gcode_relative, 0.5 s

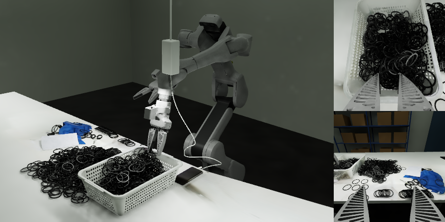R 335 -260 217, 92 0 -38, -1 -100 -2, 119. L 685 175 144, 34 5 -94, -4 -100 -7, 49. Camera 1743 1194 879, -70 -62 -34, -66 75 0

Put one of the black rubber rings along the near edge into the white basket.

T2 G91 G1 X4.3 Y3.8 Z-8.6 A0.0 B0.0 C0.0 S42.2
